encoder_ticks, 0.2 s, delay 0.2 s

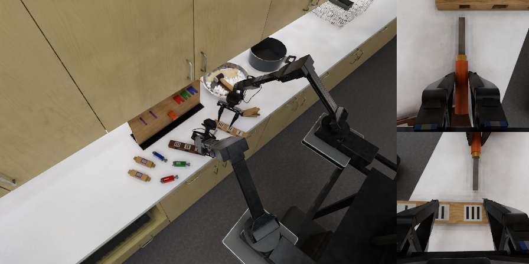R joints 9 51 -4 -130 -58 48, 446 -98 70, -11 63 -77, 96 26 7, 64. L joints -20 50 4 -64 32 113, 445 32 34, 12 -56 -82, -98 -22 0, 18. Camera 85 525 1132, 35 -39 -86, -75 -67 0
2149,2633,1999,565,1392,2592,64,1826,2616,2090,1320,2412,3333,18

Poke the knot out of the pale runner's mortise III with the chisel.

2086,2722,1864,541,1287,2624,65,1825,2617,2093,1324,2411,3332,4
